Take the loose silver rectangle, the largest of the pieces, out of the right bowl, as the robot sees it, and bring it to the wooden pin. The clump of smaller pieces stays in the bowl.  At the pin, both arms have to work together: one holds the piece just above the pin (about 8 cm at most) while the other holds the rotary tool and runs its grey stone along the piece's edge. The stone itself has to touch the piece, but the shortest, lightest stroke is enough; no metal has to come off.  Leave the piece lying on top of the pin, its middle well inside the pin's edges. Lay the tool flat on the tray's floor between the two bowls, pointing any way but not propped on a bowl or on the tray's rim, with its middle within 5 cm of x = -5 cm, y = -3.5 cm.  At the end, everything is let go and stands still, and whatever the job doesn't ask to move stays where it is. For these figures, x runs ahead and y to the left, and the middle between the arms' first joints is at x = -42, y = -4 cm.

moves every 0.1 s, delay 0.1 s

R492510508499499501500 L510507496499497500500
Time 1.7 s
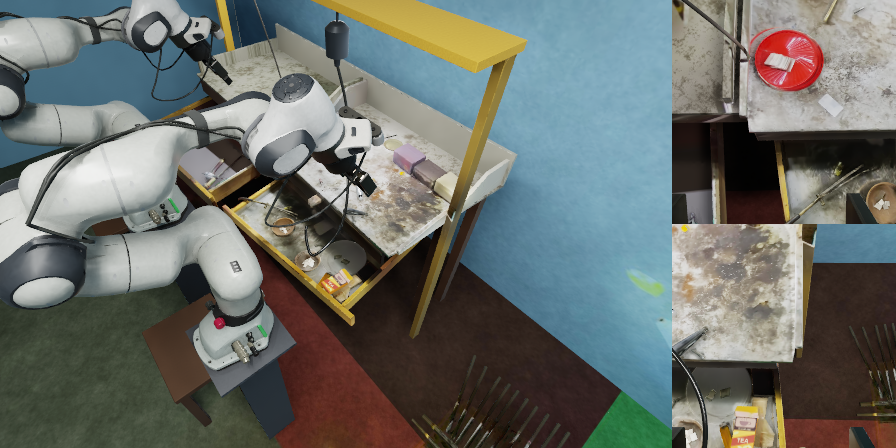C548 R517653419536588531565501424088e390608336 L405656559537588529562500422087e298607451

R484520515497497502500 L519515492498495500500
R483521517497497502500 L521515491498494500500
R478526522497497503489 L526518489497494499495
R476527526498497504489 L528517488497494498495
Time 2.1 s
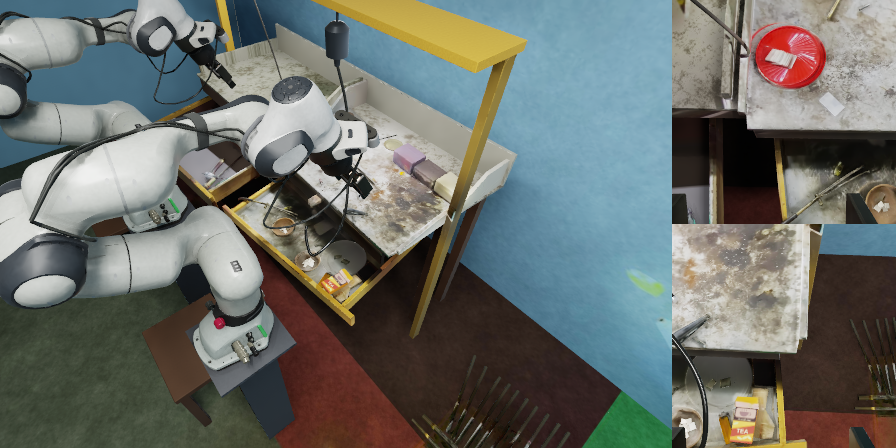C548 R514658421534589529567498426088e390608336 L408659558535589530565500424087e300606451

R473530530498497504489 L531518487497493497500
R479524526499497504500 L526514489497494497500
R479525527499497504492 L526515488497494498500
R478527528499497504492 L527515487496494498500
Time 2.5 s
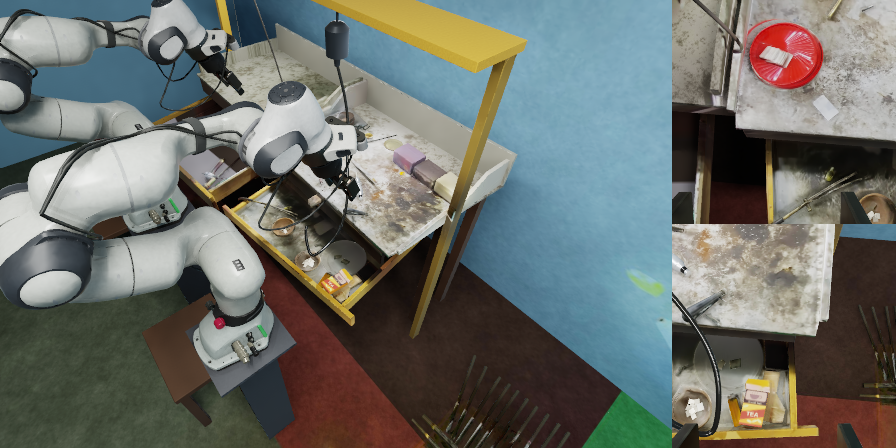C548 R507666427530592526570497429077e392607335 L414664555533589531570499429082e304602453

R475530531498497504493 L530517486496493497500
R480525527499498504500 L526514487497495497500
R479526527499498504494 L527516487496495498495
R478528528499498504493 L527517487496494498495
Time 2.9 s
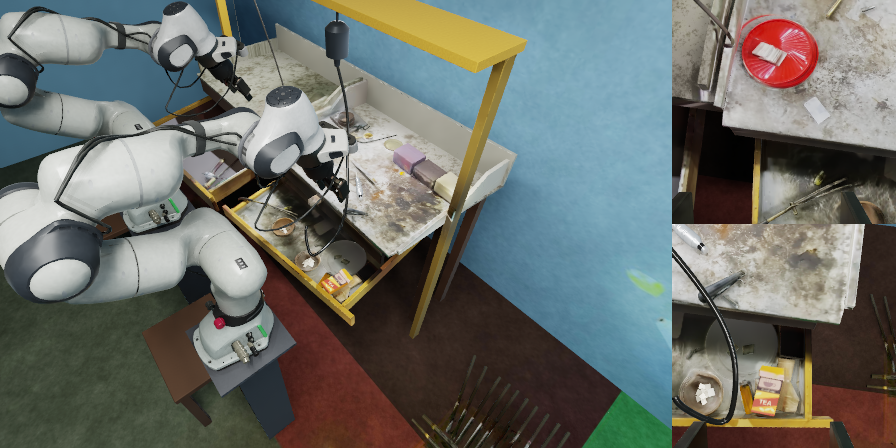C548 R500674433526594523573496432069e395604335 L420669553531590531574497433082e308598455

R475531531498497505493 L530518485496493497500
R479526527498498504500 L526514487497494497500
R478527527498498505493 L527514487496494498500
R477528528498498505493 L528515487496494498500
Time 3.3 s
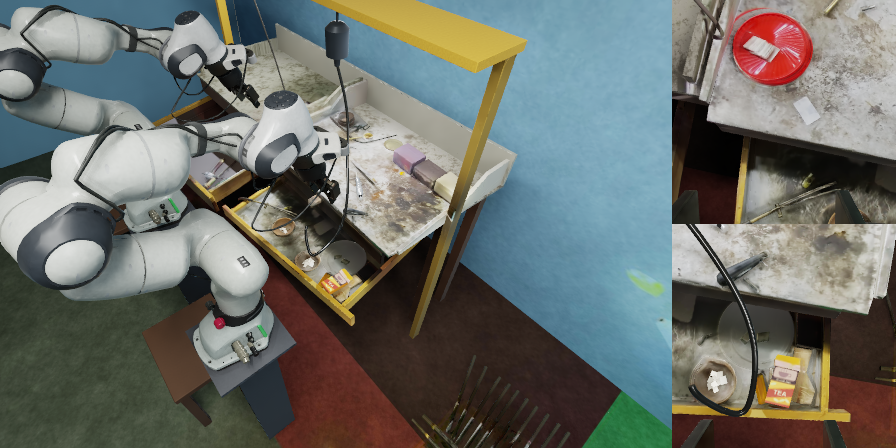C548 R494682439523595521576496435063e400600336 L426674550530590532578496438077e313594458

R474532531498497505493 L531515486496493497500
R478527526498498504500 L527511488496494498500
R477529527498498505493 L528511489496494498495
R476530528498498505493 L530512490496493498495
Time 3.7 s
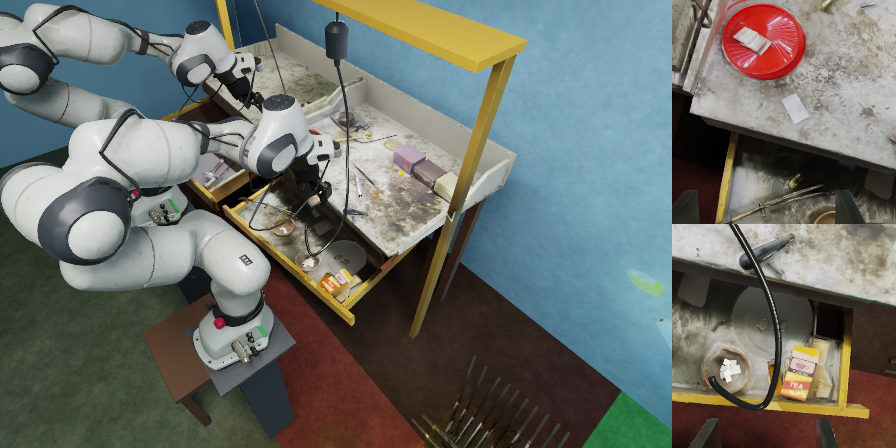C548 R488690445519597518578496438056e406594340 L432680547529591531581494442077e319590460

R473532531498498506493 L532514489496492498500
R477526527498498505500 L527511492496494498500
R476527528498498505493 L528512493496494498500
R475526530497498505493 L529512493496493498500
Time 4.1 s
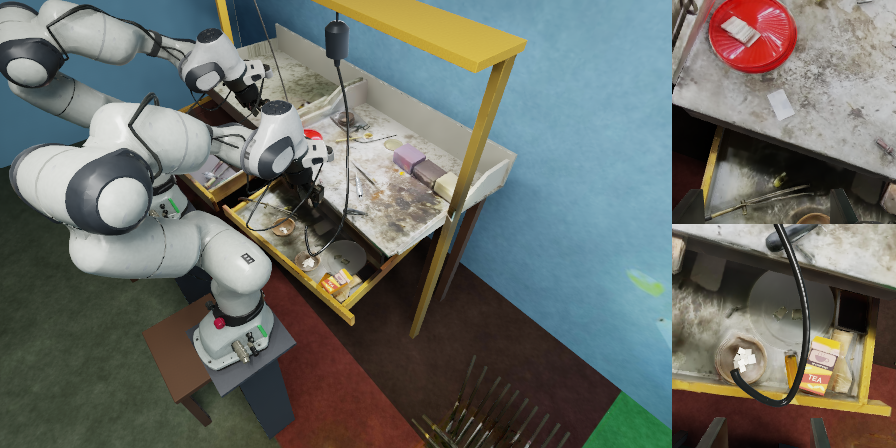C548 R482699450515598515581496441049e413589347 L438684543527591531584493447072e325587463

R472529534497498506493 L531514492496492498500
R477523530498499505500 L527511493496493498500
R476526531498498506493 L528512493496493498495
R476529531497498506493 L529513493496493498495
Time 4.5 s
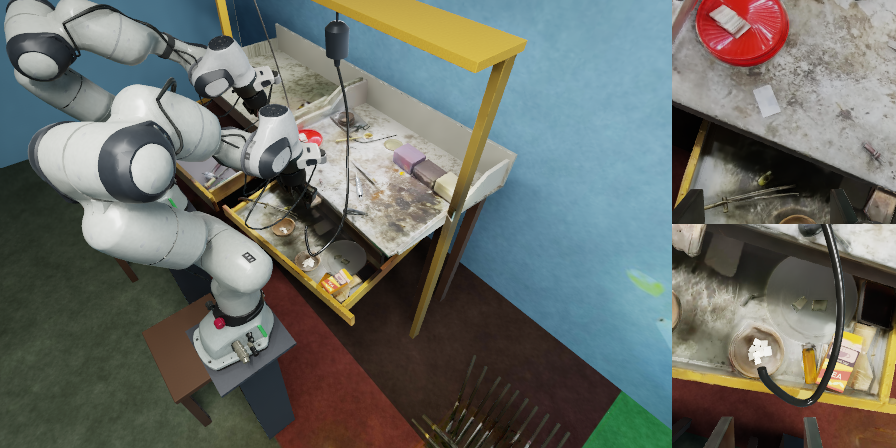C548 R475707456512599511583496445042e419584356 L444689541526592530587491452072e333584466

R473533533497498506493 L531515491496492498500
R477527529498499506500 L526512493497494499500
R478531528498498506494 L527513494497493499500
R480535527498498505494 L528513495498493499500
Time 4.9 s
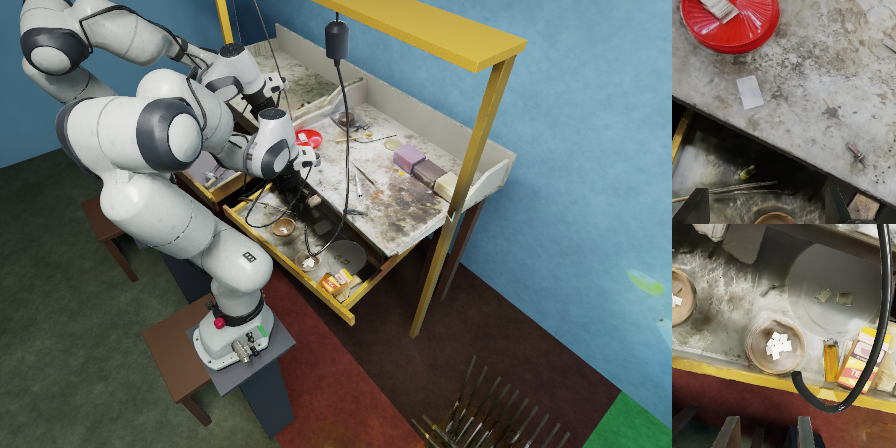C548 R469715462508599508585497448035e426581367 L451694537525592529590488459067e340582470

R479540527497497505494 L531514494498492499500
R483533523497498504500 L527511495498494499500
R487537520497497503500 L528512495498494499495
R492540519498497502500 L529513495498494499495
